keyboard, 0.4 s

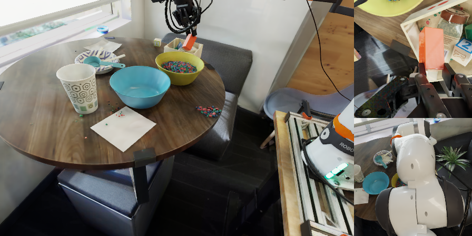R 83 246 799, 37 93 -4, -63 29 72, 31. Camera 365, 7 67 74, 99 -10 0

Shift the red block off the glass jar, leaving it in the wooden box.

> a4 r7 s14 i14 q5 l5 x31
